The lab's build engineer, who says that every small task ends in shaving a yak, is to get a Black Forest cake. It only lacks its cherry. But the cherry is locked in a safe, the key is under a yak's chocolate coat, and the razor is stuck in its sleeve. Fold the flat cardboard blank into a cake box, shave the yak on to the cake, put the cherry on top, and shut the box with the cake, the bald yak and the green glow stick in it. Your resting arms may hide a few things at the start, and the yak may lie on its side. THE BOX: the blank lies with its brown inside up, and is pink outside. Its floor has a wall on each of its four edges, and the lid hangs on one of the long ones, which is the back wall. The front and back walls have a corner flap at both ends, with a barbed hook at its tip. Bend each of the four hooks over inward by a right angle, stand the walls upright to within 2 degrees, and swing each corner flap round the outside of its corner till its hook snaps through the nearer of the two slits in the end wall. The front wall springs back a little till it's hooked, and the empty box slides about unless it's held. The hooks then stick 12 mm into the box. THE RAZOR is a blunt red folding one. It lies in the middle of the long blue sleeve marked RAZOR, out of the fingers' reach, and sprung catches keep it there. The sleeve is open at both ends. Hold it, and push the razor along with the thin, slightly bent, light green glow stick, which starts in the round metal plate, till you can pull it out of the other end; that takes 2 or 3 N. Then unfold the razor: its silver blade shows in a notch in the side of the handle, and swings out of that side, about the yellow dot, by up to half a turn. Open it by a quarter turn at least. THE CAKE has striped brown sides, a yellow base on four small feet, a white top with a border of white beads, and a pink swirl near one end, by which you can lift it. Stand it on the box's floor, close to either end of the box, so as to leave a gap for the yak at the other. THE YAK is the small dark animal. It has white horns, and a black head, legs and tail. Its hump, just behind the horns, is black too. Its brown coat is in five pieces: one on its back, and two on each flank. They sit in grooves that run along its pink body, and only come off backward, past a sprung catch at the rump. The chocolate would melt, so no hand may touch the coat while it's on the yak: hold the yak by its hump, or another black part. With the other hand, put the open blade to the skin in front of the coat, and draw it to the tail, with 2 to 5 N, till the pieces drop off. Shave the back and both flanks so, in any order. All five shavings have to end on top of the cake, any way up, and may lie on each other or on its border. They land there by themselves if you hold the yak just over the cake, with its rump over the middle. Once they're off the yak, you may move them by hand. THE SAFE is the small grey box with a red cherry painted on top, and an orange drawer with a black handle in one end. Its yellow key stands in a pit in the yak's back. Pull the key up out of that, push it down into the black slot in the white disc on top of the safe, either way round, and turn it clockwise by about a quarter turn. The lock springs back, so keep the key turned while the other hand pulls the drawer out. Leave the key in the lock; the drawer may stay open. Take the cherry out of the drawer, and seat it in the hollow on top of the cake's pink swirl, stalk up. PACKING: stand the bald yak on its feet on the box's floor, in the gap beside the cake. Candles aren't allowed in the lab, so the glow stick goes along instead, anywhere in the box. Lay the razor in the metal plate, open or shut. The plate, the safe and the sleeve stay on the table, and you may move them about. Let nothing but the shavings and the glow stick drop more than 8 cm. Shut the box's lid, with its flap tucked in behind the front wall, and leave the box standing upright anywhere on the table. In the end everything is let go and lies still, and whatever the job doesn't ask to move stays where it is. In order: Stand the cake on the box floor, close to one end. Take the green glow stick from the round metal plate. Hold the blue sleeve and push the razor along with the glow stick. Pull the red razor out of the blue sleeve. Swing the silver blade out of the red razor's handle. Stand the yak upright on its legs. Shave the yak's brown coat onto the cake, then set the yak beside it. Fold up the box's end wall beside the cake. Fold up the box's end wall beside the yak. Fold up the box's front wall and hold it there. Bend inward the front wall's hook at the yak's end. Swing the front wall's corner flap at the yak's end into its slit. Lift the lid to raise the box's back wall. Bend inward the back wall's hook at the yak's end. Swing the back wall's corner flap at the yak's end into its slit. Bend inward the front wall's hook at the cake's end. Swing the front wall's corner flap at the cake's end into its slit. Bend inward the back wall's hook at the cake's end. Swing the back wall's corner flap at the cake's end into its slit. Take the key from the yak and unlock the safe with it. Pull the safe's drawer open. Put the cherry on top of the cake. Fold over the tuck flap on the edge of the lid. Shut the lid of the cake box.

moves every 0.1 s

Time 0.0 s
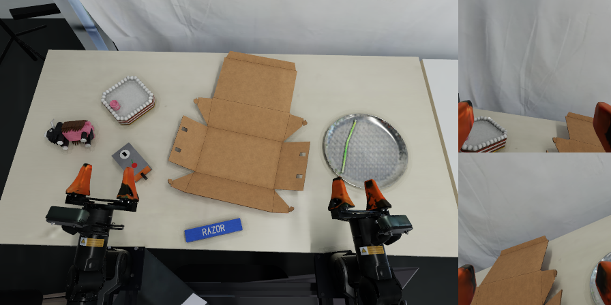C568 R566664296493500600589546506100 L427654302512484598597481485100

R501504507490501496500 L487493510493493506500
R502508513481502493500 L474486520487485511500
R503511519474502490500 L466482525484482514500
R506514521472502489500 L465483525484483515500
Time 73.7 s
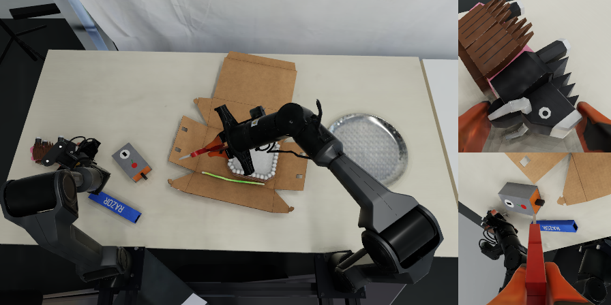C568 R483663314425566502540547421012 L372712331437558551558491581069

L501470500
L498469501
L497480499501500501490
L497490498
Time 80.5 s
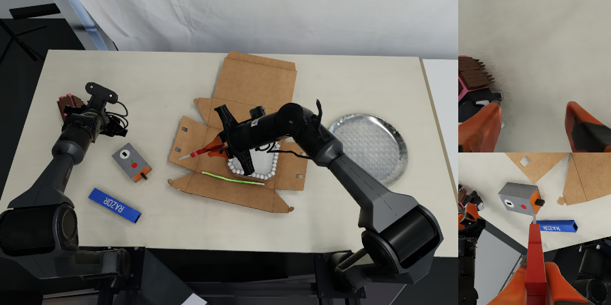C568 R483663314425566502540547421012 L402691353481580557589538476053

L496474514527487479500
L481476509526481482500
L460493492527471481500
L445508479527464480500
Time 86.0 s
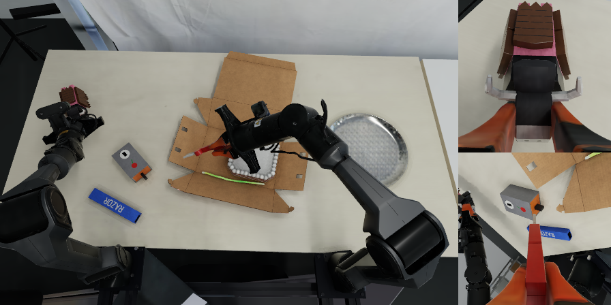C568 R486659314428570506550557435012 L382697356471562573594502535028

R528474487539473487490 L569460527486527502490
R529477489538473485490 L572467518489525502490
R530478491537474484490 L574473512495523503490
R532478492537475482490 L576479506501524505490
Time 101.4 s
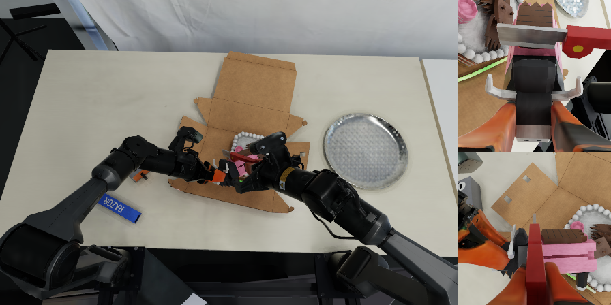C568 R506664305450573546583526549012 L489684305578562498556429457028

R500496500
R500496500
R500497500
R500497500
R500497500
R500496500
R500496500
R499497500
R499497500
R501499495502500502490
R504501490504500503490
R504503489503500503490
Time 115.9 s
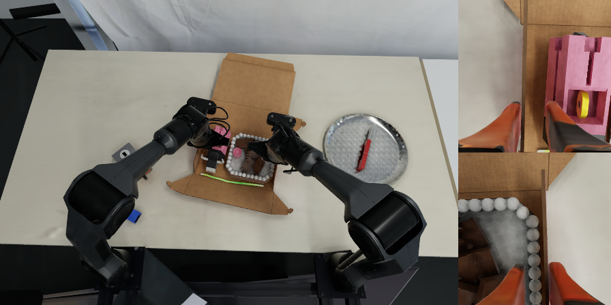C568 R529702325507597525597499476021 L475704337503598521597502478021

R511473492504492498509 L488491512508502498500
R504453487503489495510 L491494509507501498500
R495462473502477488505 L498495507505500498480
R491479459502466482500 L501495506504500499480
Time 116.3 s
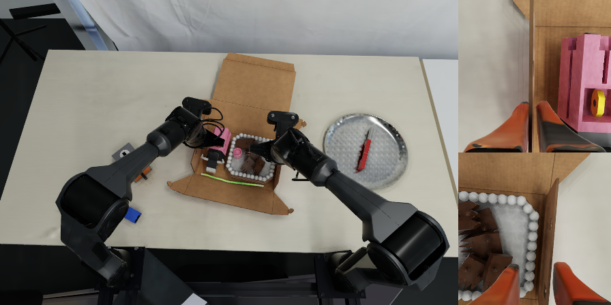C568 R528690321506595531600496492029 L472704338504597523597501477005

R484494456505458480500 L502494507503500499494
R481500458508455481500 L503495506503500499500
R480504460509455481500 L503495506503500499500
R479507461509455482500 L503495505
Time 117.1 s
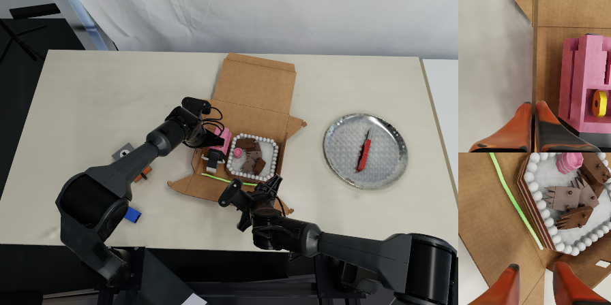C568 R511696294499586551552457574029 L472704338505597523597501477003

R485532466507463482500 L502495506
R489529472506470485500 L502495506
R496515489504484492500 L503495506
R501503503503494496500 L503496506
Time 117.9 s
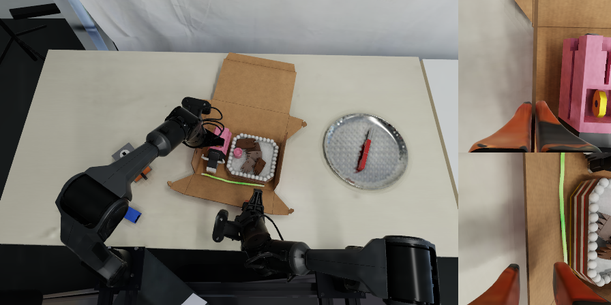C568 R506704287493584554520448583029 L472704338505597523597501477003

R505500502 L502496506
R505500502 L503495506
R505500502 L503495506
R505500502 L503496506
R505500502 L502496506
R505500502 L502495506
R505500502 L503495506
R504500502 L503496505
R504500501 L503495506
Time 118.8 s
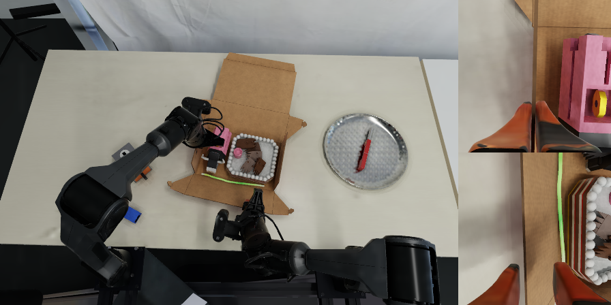C568 R507704287494583555520447582029 L472704338505597523597501477003

R503501501 L503496506
R502501500 L502495506
L502495506
L503496506
L503496506
L503495506
L503496506
L502496506
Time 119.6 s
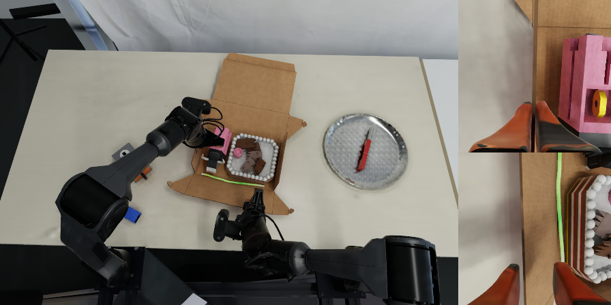C568 R507704287494583555520447582029 L472704338505597523597501477003

L502495506
L503495506
L503496506
R501513505499499500500 L500500499500500500498
R502525509499499499500 L497505492497500501498
R500529510 L497504494
R497526509 L498503496
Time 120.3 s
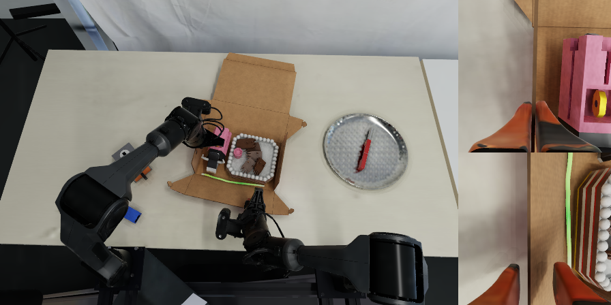C568 R509711290496583555517446583029 L472704338505597523597501477003

R493503513497500505500 L499501498499500501498
R490483517495501508500 L500501499500500501498
R492473522492500508500 L500500500
R494470525489500508500
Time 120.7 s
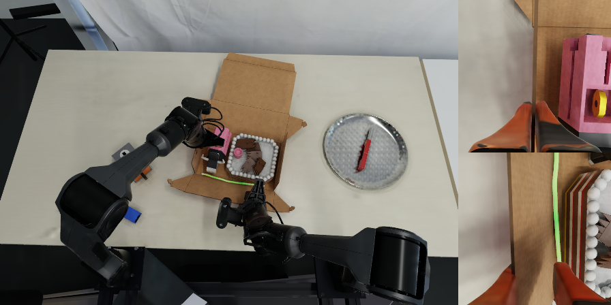C568 R509708296494586550520452585029 L472704338505597523597501477003

R501473527484500506500 L500500501
R506476529481500504500 L500500501501500500498
R506485529477499505500
R506492527474499505500
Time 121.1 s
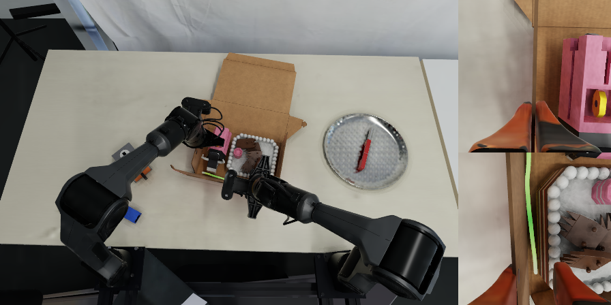C568 R511702305491595529523473594029 L472704338505597523597501477003

R502497520473498507487 L500500500
R500498514473498508487
R499498499481498506493
R498497488488499504500 L500500500
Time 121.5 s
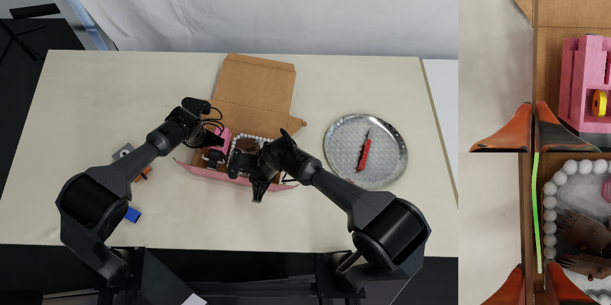C568 R513703307486599502522501598017 L472704338505597523597501477003

R497497490496500503483
R496496497499501503483
R496496502501501503500
R496496503502501503500
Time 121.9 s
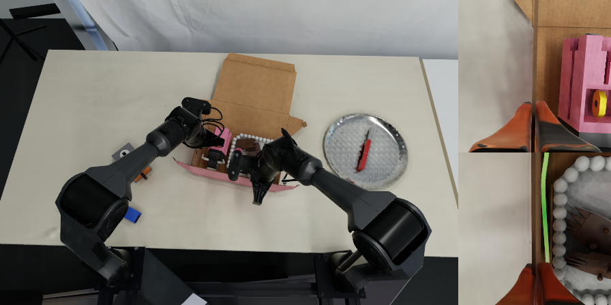C568 R513703306485599499521504598004 L472704338505597523597501477003

R496497504502501503500 L500500501500500500518
R496500503502501503498 L500500501500500500518
R496499504502501503498 L499474499500500499512
R496498504502501503498 L497448498500501498500
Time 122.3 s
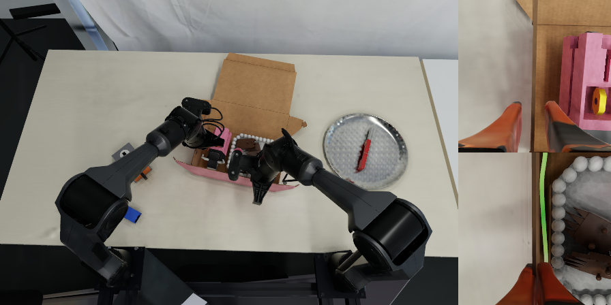C568 R513703306485599500522503598003 L472702337504597522597501477019

R496498503501501503498 L486430492499504494500
R496497503501501503498 L475424486498508490500
R496497504501501502498 L460458480496512485500
R496497504501501502498 L451491475496515482500
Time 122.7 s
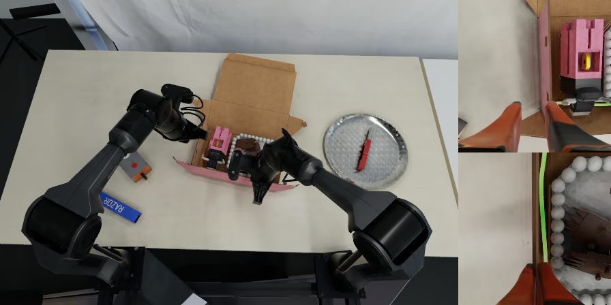C568 R513703306485599500522503598003 L462684332516597516595489469020

R495497503501501503498 L456532477495514484480
R495497504501501503498 L464557482495512486480
R496497504501501502498 L476556492498508489494
R495497504501501502498 L483549498500506492500
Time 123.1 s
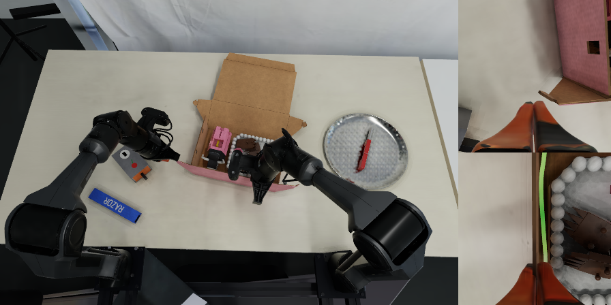C568 R513703306485599500522503598003 L449701323531595503587472459000

R495497504501501503498 L491525504503503495500
R495496504501501503498 L496505507504502498500
R496496504 L499496508504501499500
R495497504 L499495508503500499500
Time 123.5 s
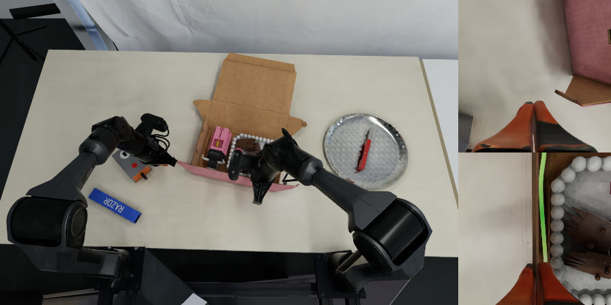C568 R513703306485599500522503598003 L448705322534594502585470457000

R495497503 L499495508503499499500
R495496503 L499495508503499499500
R495496504501501502498 L499495508503499499500
R495497503 L499495508503499499500
R495496504501501503498 L499495508503499499500
R495496504502501503498 L499495508503499499500
R495497504501501503498 L499495508503499499500
R495497503 L499495508503499499500
R495496503 L499496507503499499500
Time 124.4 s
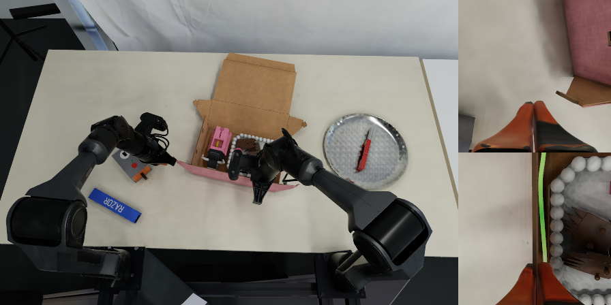C568 R513703306485599500522503598003 L448705323534594503585471457000

R495496503 L500497505
R496497503 L500498504
R495497503 L500498503
R495496503 L500498503
R495496503 L500498503
R495497503 L500498502
R495497503 L500498502
R496497503 L500498502
R495496503 L500498502
R495497503 L500498502
R495497503 L500499502
R495497503 L500499502
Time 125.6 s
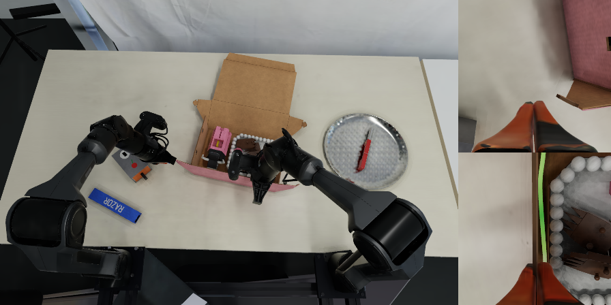C568 R513703306485599500522503598003 L448704324535594505585471457000

R495496503
R495497503
R496497503
R501501499499500499498 L508499503
R507506495497499497498 L515498506502499500500
R505505496498499498498 L519500506
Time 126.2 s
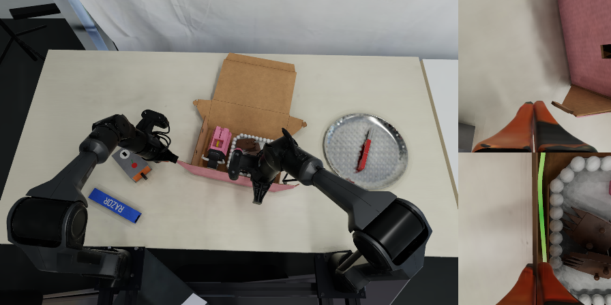C568 R513703306485599500522503598003 L450704325534594507585472456000

R503503497 L519502505
R502502498 L516503502
R501502499499500500498 L515504500
R500501499 L512505497
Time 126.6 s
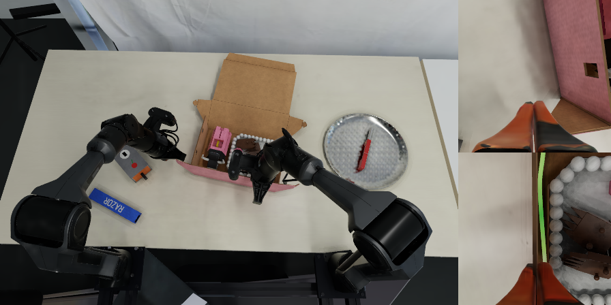C568 R513703306485599500522503598003 L455703327535593509586473456000

R500501500 L510505496
R500501500500500500498 L506505496
R500500500 L504505497
R499500501 L491506493496501500500
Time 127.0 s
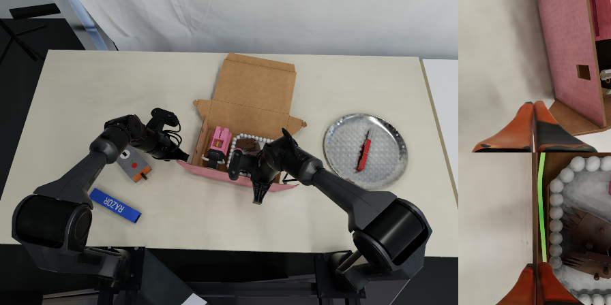C568 R513703306485599500522503598003 L456703326535593509586472456000

L481506487494502500500
L480505479495501500500
L485504472497501499500
L499502472498500499500
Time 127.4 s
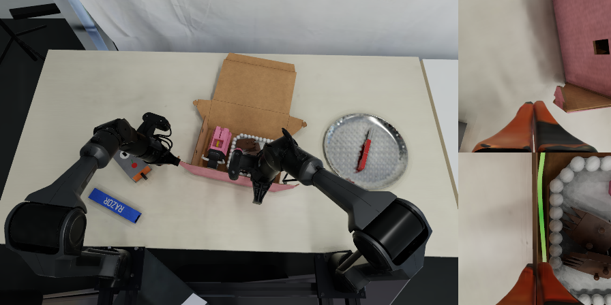C568 R513703306485599500522503598003 L450704322535593507586471457000

L511502476499499500500
L520502487
L526501496500499500500
L521503503
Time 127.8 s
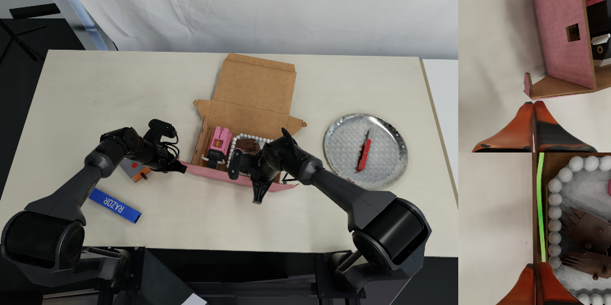C568 R513703307485599500522503597003 L456703318535593508585471457000

L514504507499500500500
L508505509497500501500
L505505510496501501500
L507505509496502501500
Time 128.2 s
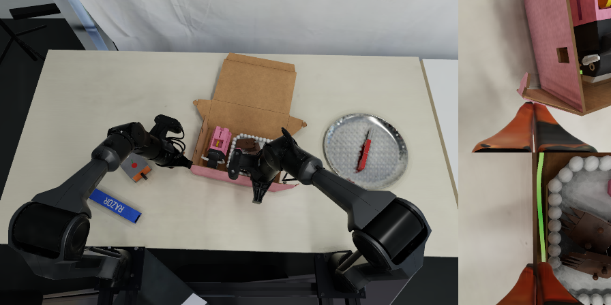C568 R513703307485599500522503597003 L459703321536593507585470457000

L508505509496502502500
R498501501 L511505510497502502500
R496502502 L514504510498501502500
R494502503501500501498 L516504508
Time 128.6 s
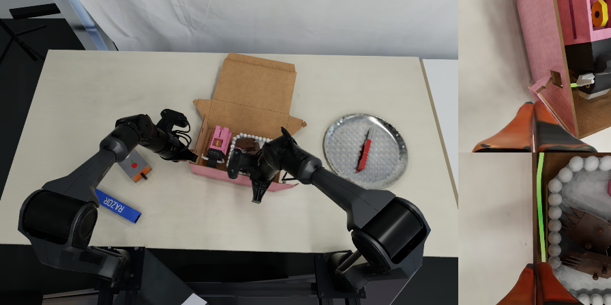C568 R512703307485599500523503597003 L463704326535594505585471456000

R492503504 L518504507
R492503504 L520504505500500501500
R491504503502500501498 L522504504502499501500
R492504502 L519503501
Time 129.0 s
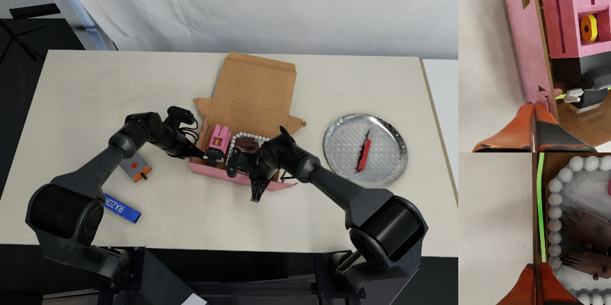C568 R512703308485599500524503597003 L466704328533594507586473457000

R493504502 L515503500
R493504502 L514502498
R493504502 L513502498
R499502498501499501498 L493502496497502498500
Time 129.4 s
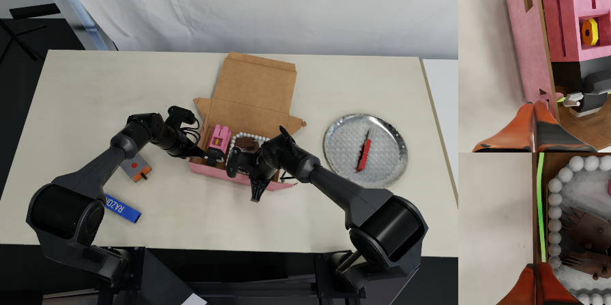C568 R512703308485599500524503597003 L467704328533594508587474458000

R506499494500498501498 L472503494495503498500
R507499494 L479483513494497493540
R508499493499498500498 L492463532493490489540
R505499495 L511453549492485485528
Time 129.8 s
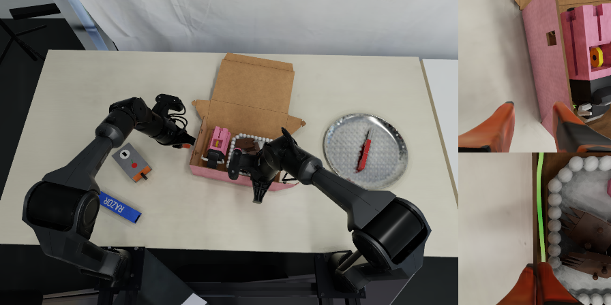C568 R513703307485599501521502598003 L462696337541591508586465463035

R502500497 L519455555491482483508
R502500497 L523469559490479480500
R501500498 L525480563490478479500
R501500498 L525499569491477479500
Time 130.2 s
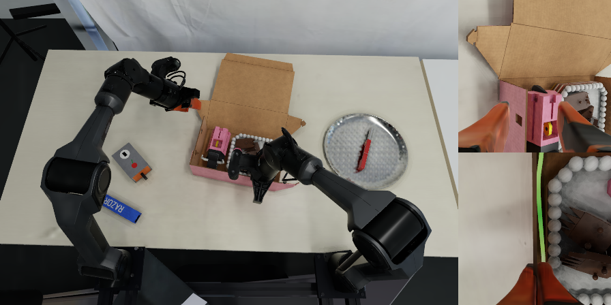C568 R513703307485599501521502598003 L470684360557581514582445486039

R500500498500501501498 L525513575491475479500
L524531571491477480500
L523541568492478481500
L518543553493483485500
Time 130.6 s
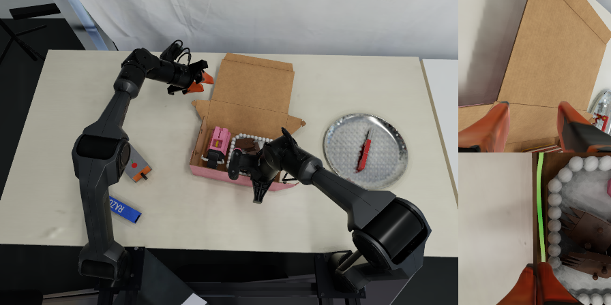C568 R513703307485599501521502598003 L478693383568569524569428511039

R500500498 L516541540494487488500
L511526518496494494500
L507512503498499498500
L505503497
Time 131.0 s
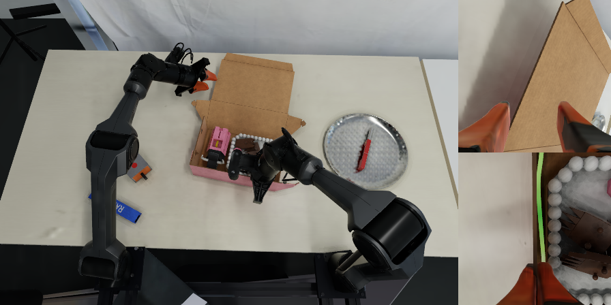C568 R513703307485599501521502598003 L480702390570566527563425520039

L505501497
L505501496
L505501497
L505501497
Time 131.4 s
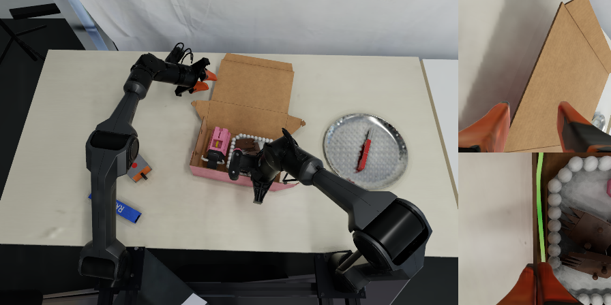C568 R513703307485599501520502598003 L480702390570566527563425520039

L505501496
L505501497
L505501497
L505501497
L505501497
L505501497
L505501496
L505501497
L504501497
L503501497
L503501497
L503501497
L503501498
L503501498
L503501497
L503501497
L503501498
L503501498
L503501497
L513511502500499499500
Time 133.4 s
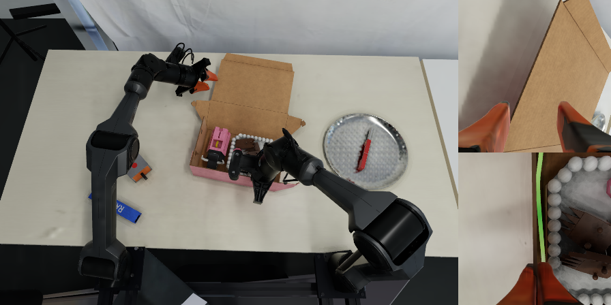C568 R513703307485599501521502598003 L481702390570566527563425519039

R500501500501500501498 L524522508500498499500
L528528509
L527530507
L518508496505505503500
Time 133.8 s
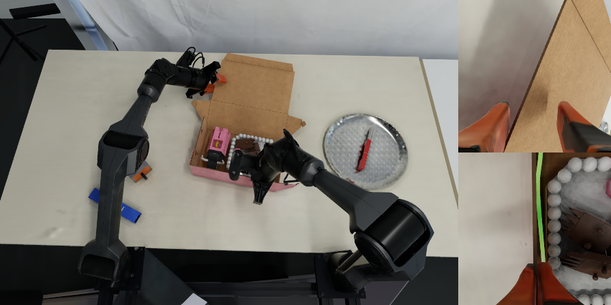C568 R513703307484599502521502598003 L488709392570565529562424519039

L513485487511512507500
R501500500 L509469478521520510500
R501500501499499499498 L510459472528526512500
L509462470529526511500
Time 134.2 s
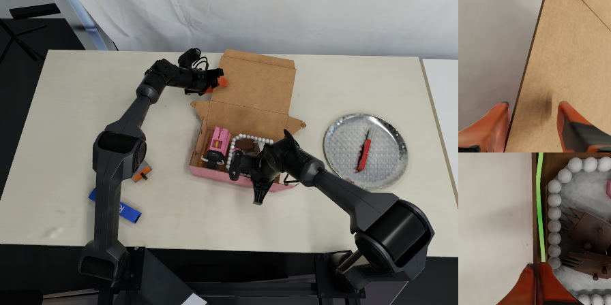C568 R513703306483599501521502598003 L488703387569567529571431490039

L509468470526524510500
R501500502 L508474471523523508500
R501500502 L508476471522522508500
R501500502 L506479470522522508500
